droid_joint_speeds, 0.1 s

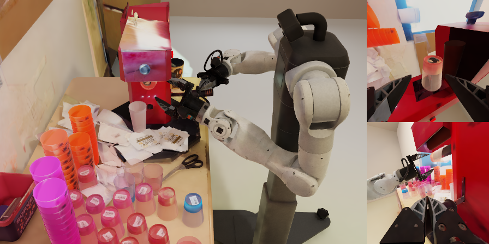R joints -130 -53 122 -108 47 -1 67, 303 -252 203, 55 83 -6, 82 -56 -11, 0. L joints 97 -90 -53 -109 -70 -13 -2, 443 -88 303, 87 -37 33, -37 -7 92, 79. Camera 325 980 965, 3 -80 -60, -100 -4 0

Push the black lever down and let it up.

[0.11, -0.08, -0.17, 0.21, -0.08, -0.28, 0.09, 1.00, 0.00, 0.00, 0.00, 0.00, 0.00, 0.00, 0.00, 0.00]
